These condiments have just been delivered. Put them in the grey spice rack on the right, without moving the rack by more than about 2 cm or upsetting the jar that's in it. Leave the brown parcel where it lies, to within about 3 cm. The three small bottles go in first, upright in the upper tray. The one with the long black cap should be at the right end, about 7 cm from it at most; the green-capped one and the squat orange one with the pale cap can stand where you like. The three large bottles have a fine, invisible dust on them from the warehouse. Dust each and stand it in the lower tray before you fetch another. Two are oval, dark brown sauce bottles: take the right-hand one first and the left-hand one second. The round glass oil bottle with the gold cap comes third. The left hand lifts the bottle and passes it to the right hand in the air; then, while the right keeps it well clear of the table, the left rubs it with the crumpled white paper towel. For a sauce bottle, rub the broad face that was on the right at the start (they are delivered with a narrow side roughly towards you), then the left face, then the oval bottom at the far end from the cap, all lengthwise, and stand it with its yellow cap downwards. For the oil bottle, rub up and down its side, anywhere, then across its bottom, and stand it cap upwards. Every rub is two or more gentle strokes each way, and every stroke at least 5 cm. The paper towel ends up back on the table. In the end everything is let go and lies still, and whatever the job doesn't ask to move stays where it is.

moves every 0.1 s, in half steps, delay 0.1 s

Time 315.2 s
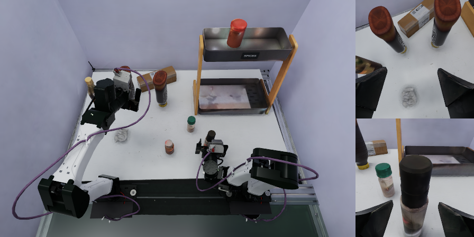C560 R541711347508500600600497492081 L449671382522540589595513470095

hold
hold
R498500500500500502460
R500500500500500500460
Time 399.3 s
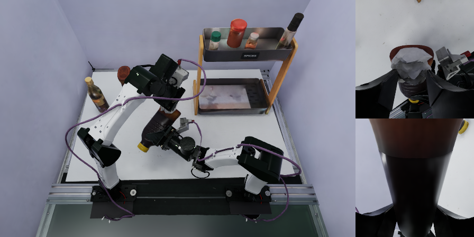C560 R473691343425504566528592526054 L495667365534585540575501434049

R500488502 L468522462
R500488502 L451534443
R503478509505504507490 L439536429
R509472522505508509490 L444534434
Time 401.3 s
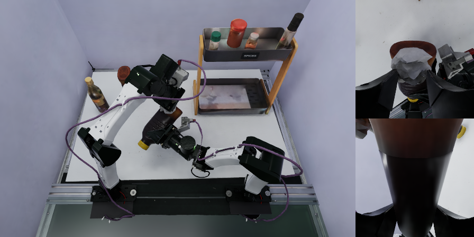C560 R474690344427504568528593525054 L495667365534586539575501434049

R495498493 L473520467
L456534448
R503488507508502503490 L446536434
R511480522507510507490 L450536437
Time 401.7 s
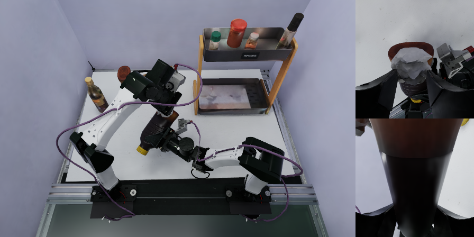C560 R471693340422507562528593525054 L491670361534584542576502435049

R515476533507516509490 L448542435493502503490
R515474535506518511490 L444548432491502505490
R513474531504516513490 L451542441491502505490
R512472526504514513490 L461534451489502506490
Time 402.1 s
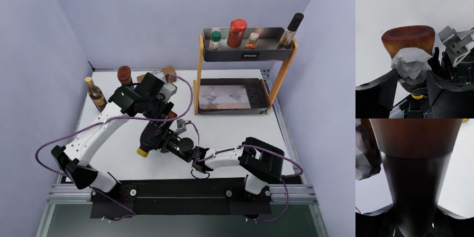C560 R471693339422508561531591527054 L484674352536583543576501435049

R509472520504510515490 L473522467491502505490
R504476511502506512490 L498504498493500505490
R500478502502500512490 L515490517493500505490
R496480497500498512490 L532476538493500505490
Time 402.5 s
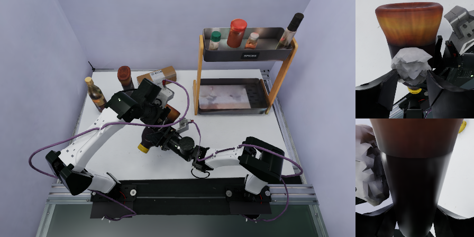C560 R473692343426506567531591526054 L483676351535584542575501434049

R493482491500496510490 L546468552493500505490
R489488482499492508490 L544468550
R485492471501486506490 L544464550
R485492471501486504490 L542464550
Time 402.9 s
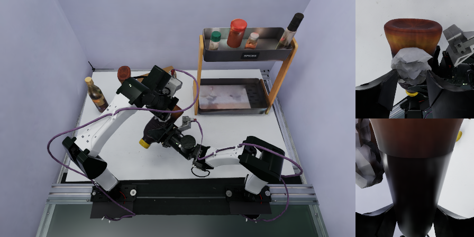C560 R475691347429504571530592524054 L491671360534585540575501434049

R484492473504488503490 L534472538
R489494480504490503490 L521486522
R492496489504492503490 L509496508
R493496491504494501490 L488508486
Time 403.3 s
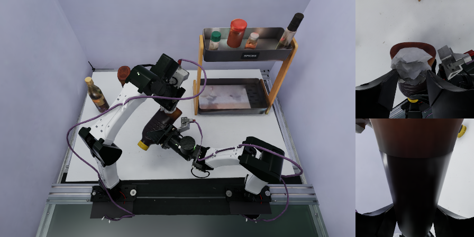C560 R473690344427504568528593525054 L495667365533586539575501434049

R497496493 L473520467
R500494498 L454534446
R503482507505502505490 L444534432
R509470522507508507490 L449526439
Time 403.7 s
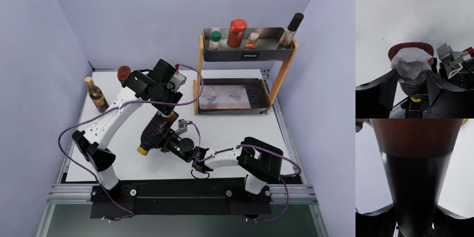C560 R471694339421508561529592525054 L490671360533585541576501435049

R513466533509514510490 L450530437
R513466533506516511490 L448536437
R512466528504514513490 L454532446
R510464526504514513490 L458498448493502503490
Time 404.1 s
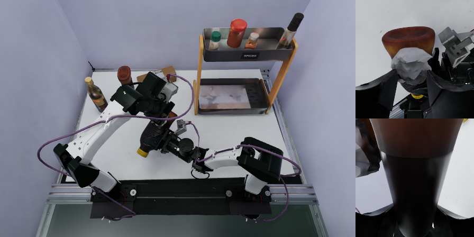C560 R472694340422508562531591527054 L483676352534584542576501435049

R507466519504510513490 L466458460493502503490
R521470532510504504490 L467438466496500501490
R539474547517500493490 L466422472498500498490
R549486557519498483490 L469430479
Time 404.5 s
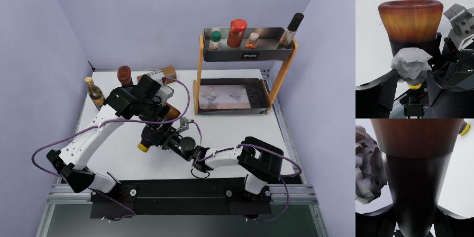C560 R475689346426501567529590531054 L481669349535583542576501434049

R556496556522496475490 L468446474498502500490
R551516545521490469490 L463456476
R541534531518484462490 L462464473498500502490
R539548531515482458490 L460462473
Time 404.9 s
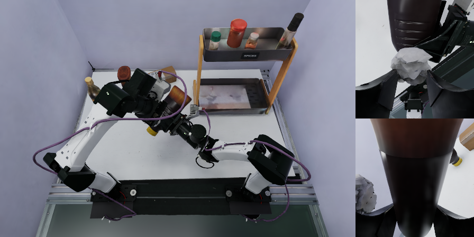C560 R486681360431492572537582544054 L479662347537583543576501435049

R541554533513482456490 L462462471500500498490
R539550531513482458490 L461462469
R521544510534484441490 L457460465505502497490
R500536490557484422490 L454454458507502495490
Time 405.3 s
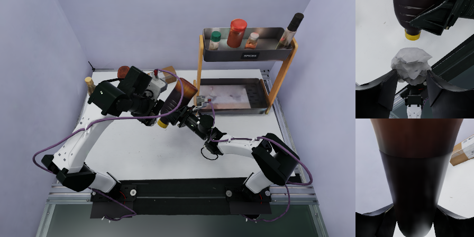C560 R494683369431496572549570551054 L477660346536583543576500435049

R484528475578484407490 L451452451509502493490
R477520470590484399490 L449452451509502493490
R482520477596488396490 L453458454507502495490
R488526484598494395490 L455466456505502495490
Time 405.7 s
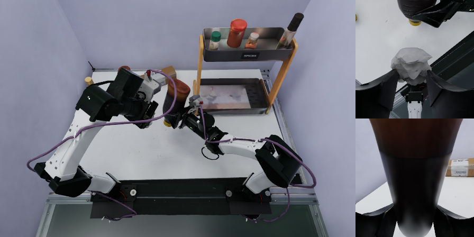C560 R494684368427496568566522572054 L472656342538580546576501435049

R495530493598500395490 L462474461
R499530496598502395490 L465478464
R499532496598502395490 L475488469500502500490
R496536497598502395490 L482496475
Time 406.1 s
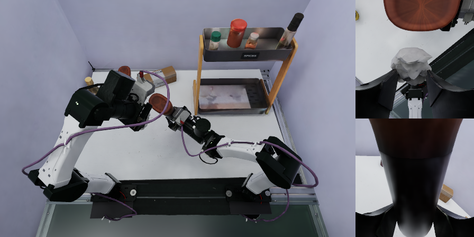C560 R494682367425496566557445561054 L469653338540579547576500435049

R494540497598502395490 L492512487495502505490
R493552495598502395490 L503526496493502507490
R493562493597504392490 L513544510490502509490
R496566489595502392490 L525554520488502510490
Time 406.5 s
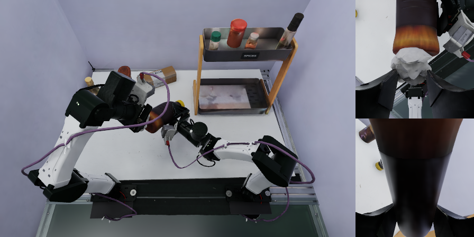C560 R494678368426494567522404516054 L469656338538582544576500435049

R496566489576502407490 L535562532490500511490
R494560487559500427490 L540564539490500509490
R492552487532496453490 L540564541493500507490
R492552487513496472490 L538560541495498507490
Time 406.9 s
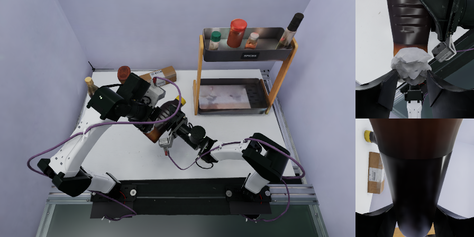C560 R494680368426497568486403480054 L475666342534587537575499434049

R494558487497494483490 L528538529
R494564489487494490490 L524536524
R494570489483494491490 L517532521502498502490
R494572489481494493490 L513532520
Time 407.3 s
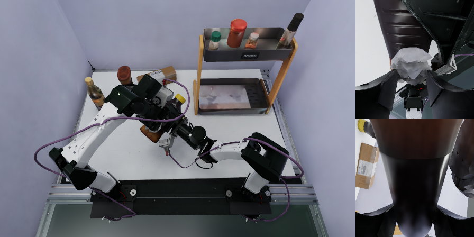C560 R494678368427494568480407471054 L480675347531589534575499433049

R491570490481494493490 L511530518
R491554492483494495490 L508528513
R491528492488494500490 L505524509
R495508495493496503490 L503518507
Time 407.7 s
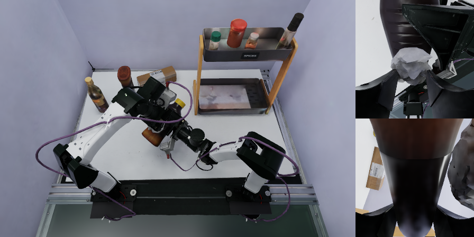C560 R494687367426502567476406477054 L482681349530589533575499434049

R497498495 L501514506
R496498497 L499512506
R496498497 L499514506
R498496498 L499512506
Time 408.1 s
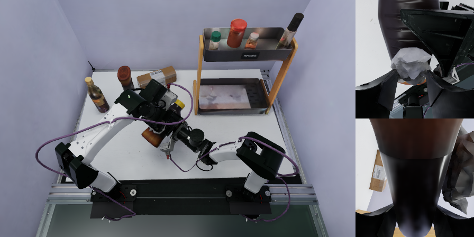C560 R494688367426503567477405479054 L483684350530589534575499434049

R498492498 L497508504
R498486498 L497502504
R498482500503498505490 L497498504
R498482500505498505490 L497496504
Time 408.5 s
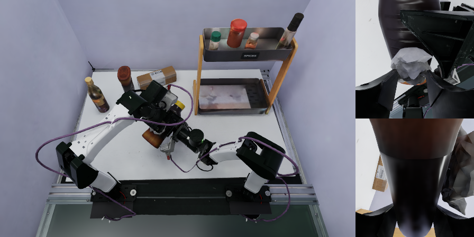C560 R494689367426505567475405480054 L483685350530589533575499434049

R496482499505498505490 L497496504
R496482499503498505490 L497496504
R498482500503498505490 L497496504
R498482500503498505490 L497496504
R496482499503498505490 L497496504
R498482500503498505490 L497496504
R498482500503498505490 L497496504
R498482500503498505490 L497496504
R500482500503500505490 L497498504
R500482500503502505490
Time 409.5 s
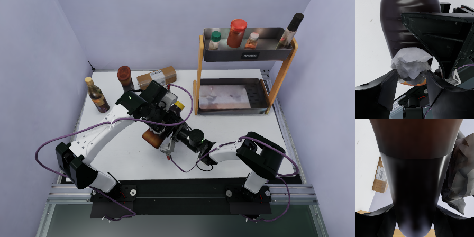C560 R493689366425505566476405480054 L483685350530589534575500434049

R502482502503502505490
R502484502503502505490
R502484502503502505490 L483506481
R502484502503502505490 L466512462
R502484502503502505490 L449518441
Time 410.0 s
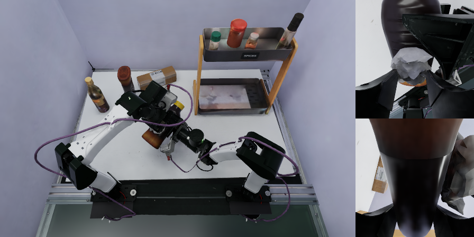C560 R493690366424506565475405480054 L482685350532587537575501434049

R504482503503504507490 L435526424493500503490
R505482505503504505490 L448524435491502505490
R503486505503504505490 L450524437491502505490
R503488505503504505490 L448526435491502505490
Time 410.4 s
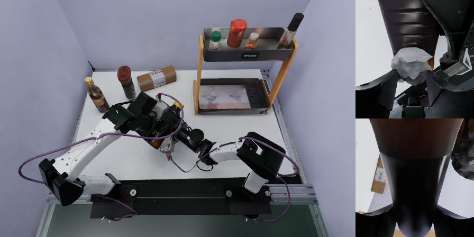C560 R493688366424505565476405479054 L474687341532586539576501434049

R504492503 L453528440489502506490
R502492502 L462524449487502506490
R502494502 L498506489487502506490
L521500518487502508490
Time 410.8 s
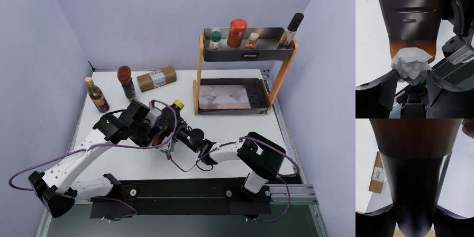C560 R493687366424503565477405478054 L470689336533586540576501434049

L540492539487502508490
L556482554489504504490
R493498495499494504490 L556478554494504501490
R489496492499490504490 L563472561
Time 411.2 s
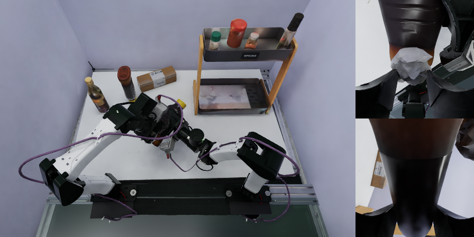C560 R495688368428504570474406479054 L476688343528589536576502435049

R487494490501490504490 L565472563
R487494490501490504490 L554478552
R491494492501494504490 L537488532
R493494495501494504490 L522496516494502499490
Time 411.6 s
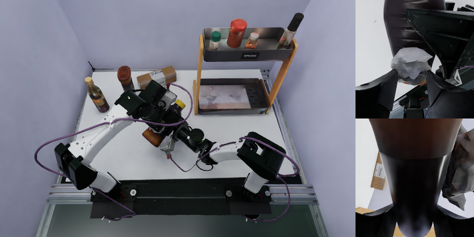C560 R494688367426504568475405479054 L483684352529588537576502435049

R497492495 L496506485494502499490
R498492498 L476516464494502499490
R500492500 L457526440494502499490
R506488503503504505490 L442530423492502501490
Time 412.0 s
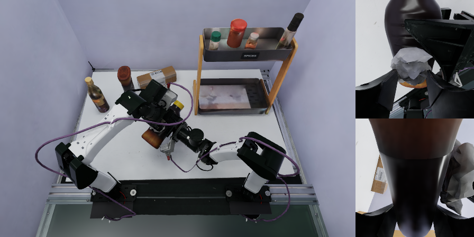C560 R492689365423506563476405479054 L482684350531587539576502435049

R513484508505508505490 L442532423489502502490
R516484513505512505490 L440536421487502504490
R516486513505510505490 L442536421489504504490
R514486512505510505490 L450530433489504506490
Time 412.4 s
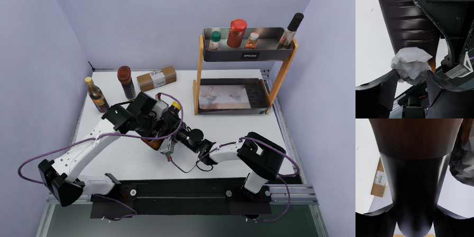C560 R491689365422506562476405479054 L474687342532586539576502435049

R514486511505510505490 L462524447487504506490
R509486508505506505490 L476520464487504506490
R505492505 L502512490485504508490
R502496502 L520502515487502508490
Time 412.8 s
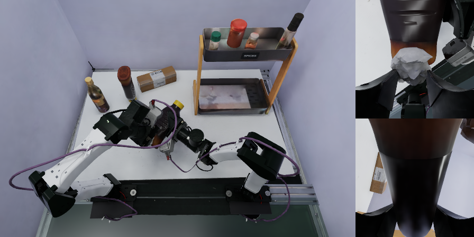C560 R493688366424504565477405479054 L470689337533586540576502435049

R500496500 L540490537487502508490
R496496497 L556482554489502504490
R491496492501494504490 L556478552492502501490
R484494485501490504490 L558474556494502497490
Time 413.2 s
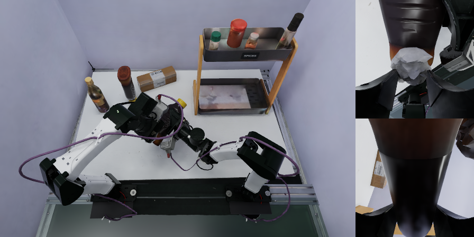C560 R496688369428504570475405479054 L476688344529589536576502435049

R483492483501490504490 L559472558
R485492483501490504490 L549476547
R488492486501492504490 L536486528494502499490
R491492490501494504490 L521494510492502501490
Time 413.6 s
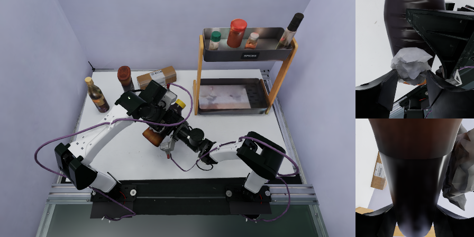C560 R494688368427504568475405479054 L483684352530588538576502435049

R495490493 L495506481492502501490
R499490496 L472516459492502501490
R502490500 L454526438492502501490
R506486503503502505490 L440530421492502501490
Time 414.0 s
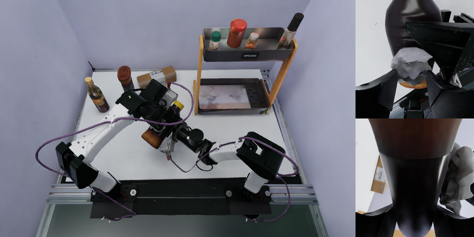C560 R492689366424505564476405479054 L483684351530587538576502435049

R514484512503508507490 L440530421489502502490
R519482517503512507490 L440534421489502504490
R519484517505512505490 L442534421489502504490
R518484513505510505490 L452530433489504504490
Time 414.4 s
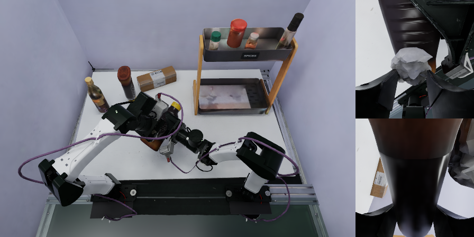C560 R491689364422506562476405479054 L473688340531586539576502435049

R514484512505510505490 L464524447487504504490
R513484510503506505490 L478518464487504506490
R507490505 L502510490487504506490
R504492503 L520500513487502506490
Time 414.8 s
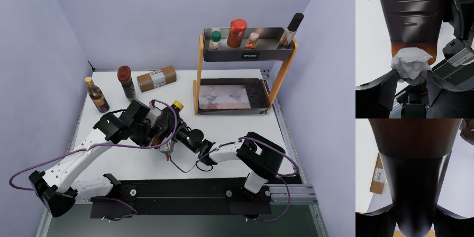C560 R493688366425504566477405479054 L470689337532586540576502435049

R500492498 L539490535487502506490
R497492495 L554480552489504504490
R491492490502494502490 L553478549492502501490
R485492483502492502490 L554474552494502499490
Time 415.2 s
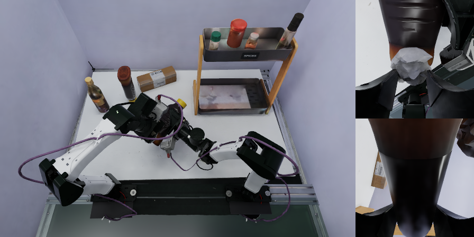C560 R496688369428504569475405480054 L475688343529588537576502435049

R483492481502490502490 L558472556
R485492483502490502490 L548478542494502499490
R488492488502492502490 L524462516494502499490
R491492490502494502490 L500444490492502501490
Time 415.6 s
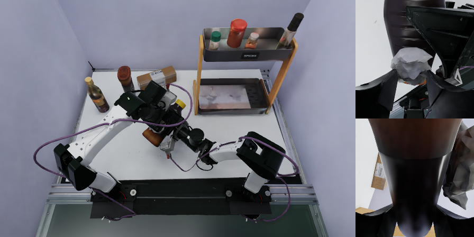C560 R494688367426504568476405479054 L483684352530588538576502435049

R495490493 L492420472496504497490
R506496503 L489410458499506496490
R514504514500508498490 L485442453494506499490
R519510521489510506490 L483442444494506497490
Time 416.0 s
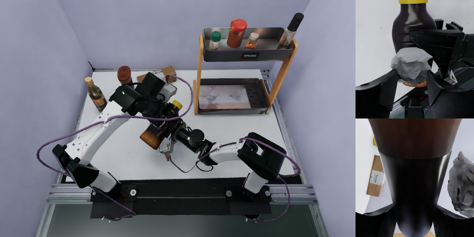C560 R491685364422501563480405477054 L484673352533585541576502435049

R519514521477508514490 L483430441497506493490
R517514519473508516490 L487424443499506492490
R515512517452506535490 L487412441504506490490
R510510514431504551490 L485412441504506490490
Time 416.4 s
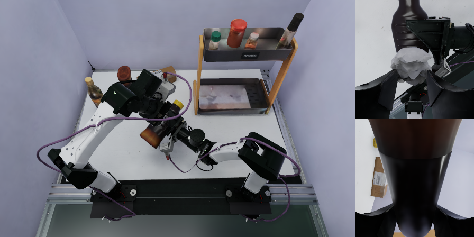C560 R493686365423500564489402486054 L483662348538582544574502433049

R508512511433504550490 L484432447499506492490
R506512513419504562490 L486434451501506492490
R502512514407504570490 L488438451501506492490
R501514516393504582490 L498440463501508492490
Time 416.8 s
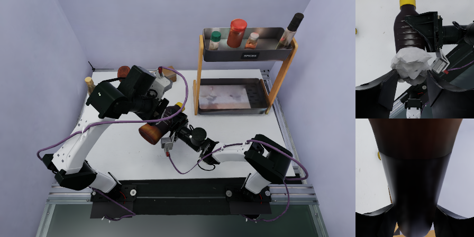C560 R494686365423500564518404520054 L483651343544577547572502431049

R500510514386502589490 L508448477501508492490
R498510510402502577490 L517474497498506498490
R495512507419500562490 L527496509493508503490
R493516503445500536490 L530512517491510505490
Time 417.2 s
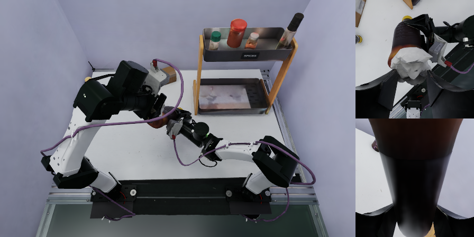C560 R495685367425498566552436557054 L485642344549571551571501430049

R491518503465498516490 L529514519491510505490
R495512505481500505490 L524522516491510507490
R497506508490500500490 L524524514491512505490
R498500510 L513532504491510503490
